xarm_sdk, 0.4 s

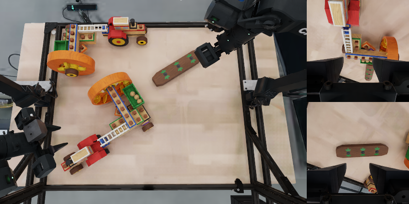R 100 -220 253, 8 17 -98, -53 84 10, 44. L -166 260 252, 18 -49 -86, 84 52 -12, 51. Camera -172 -22 805, 20 0 -98, -1 -100 0
right.set_servo_cartesian([100.0, -220.0, 253.3, 174.3, 9.2, -148.5])
right.set_gripper_position(472)
left.set_servo_cartesian([-166.0, 259.5, 251.8, -171.8, 30.2, 125.8])
left.set_gripper_position(543)

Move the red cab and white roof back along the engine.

finish()
